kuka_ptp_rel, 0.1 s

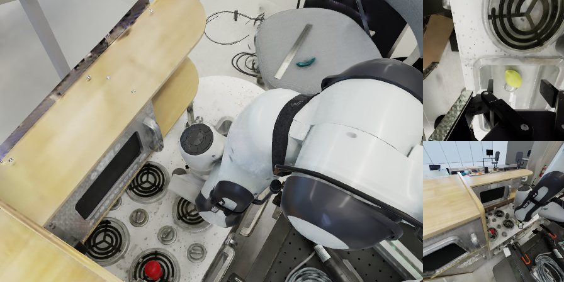R joints 15 49 -18 -120 -3 166 93, 549 -72 69, 1 -22 -98, 100 6 -1, 69. Camera 306 308 1054, 28 -42 -86, -83 -56 0

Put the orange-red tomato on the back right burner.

PTP_REL {A1 -0.08, A2 0.35, A3 -1.11, A4 0.00, A5 -0.60, A6 0.60, A7 -0.99}
GRIP(71.8)
